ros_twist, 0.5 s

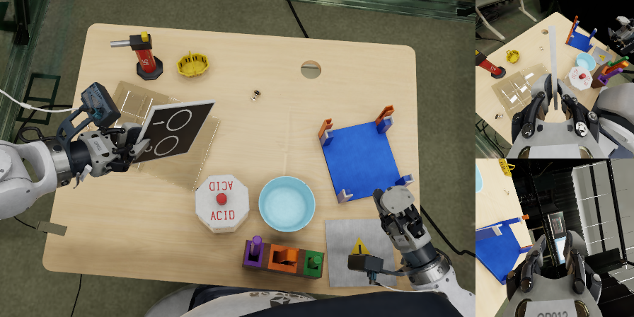R 343 -203 165, 79 56 23, -10 -26 96, 35. L 386 237 229, 48 -74 -47, -77 -61 19, 8. Camera 125 50 1030, 29 2 -96, 8 -100 0

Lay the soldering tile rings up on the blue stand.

right_twist: {linear: {x: 0.001, y: -0.001, z: 0.001}, angular: {x: 0.00, y: 0.00, z: 0.00}}
right_gripper: {position: 0.034}
left_twist: {linear: {x: 0.012, y: -0.110, z: -0.012}, angular: {x: -0.24, y: 0.27, z: 0.10}}
left_gripper: {position: 0.000}
